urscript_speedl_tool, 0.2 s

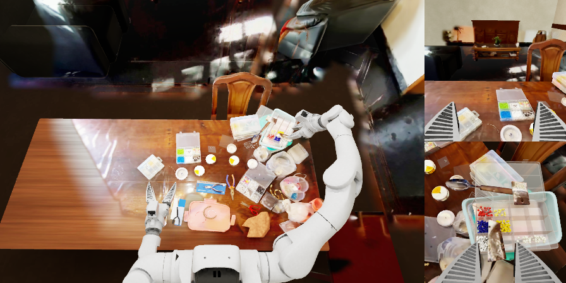R 457 1139 589, -25 94 25, 55 -7 83, 54. L -237 1137 294, 1 35 94, 100 -1 -1, 119. Camera 1415, 1 91 42, 100 -1 0

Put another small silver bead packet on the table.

speedl(in_tool([-0.012, -0.004, 0.115, 0.04, 0.06, 0.23]), a=5) # right
rq_move(143) # right
speedl(in_tool([0.000, 0.000, 0.000, 0.00, 0.00, 0.00]), a=5) # left
rq_move(3) # left
